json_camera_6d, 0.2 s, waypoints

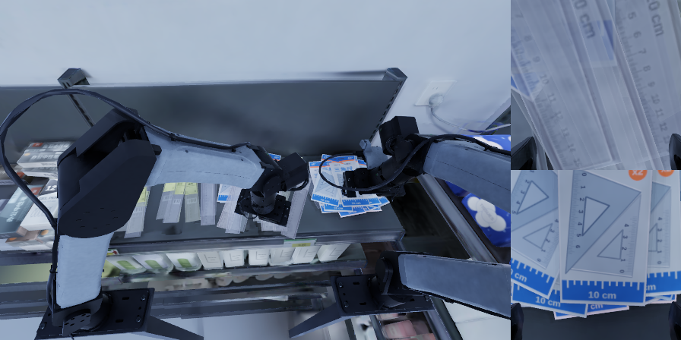R 292 56 605, -4 37 93, 100 -3 6, 94. L 21 126 614, 2 50 86, 96 23 -16, 88. Camera 573, 3 -64 -77
{"right": {"position": [0.292, 0.056, 0.605], "rotation": [-0.046, -0.930, 0.364, 0.998, -0.027, 0.057], "gripper": 0.094}, "left": {"position": [0.021, 0.126, 0.614], "rotation": [0.281, -0.833, 0.476, 0.960, 0.231, -0.161], "gripper": 0.088}}

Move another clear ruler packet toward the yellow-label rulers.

{"right": {"position": [0.292, 0.056, 0.605], "rotation": [-0.046, -0.930, 0.364, 0.998, -0.027, 0.057], "gripper": 0.094}, "left": {"position": [0.019, 0.127, 0.620], "rotation": [0.259, -0.841, 0.474, 0.966, 0.219, -0.140], "gripper": 0.079}}
